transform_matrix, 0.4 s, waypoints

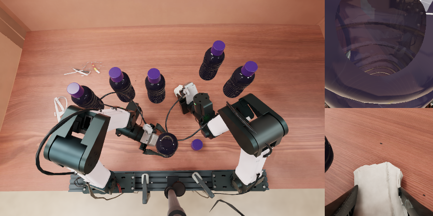R 374 -56 20, 77 40 -49, 46 -89 0, 44. L 135 29 85, -40 -89 -22, -91 40 2, 76. Camera 58 28 787, 31 1 -95, -2 -100 -2
right matrix: 0.436 0.462 0.772 0.374 0.228 -0.887 0.402 -0.056 0.871 0.000 -0.492 0.020; gripper: 0.044
left matrix: -0.074 -0.915 -0.397 0.135 -0.211 0.403 -0.890 0.029 0.975 0.018 -0.223 0.085; gripper: 0.076

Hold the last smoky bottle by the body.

right matrix: 0.434 0.447 0.782 0.385 0.218 -0.894 0.390 -0.060 0.874 0.001 -0.486 0.017; gripper: 0.040
left matrix: -0.079 -0.913 -0.400 0.135 -0.226 0.408 -0.885 0.030 0.971 0.020 -0.238 0.083; gripper: 0.070
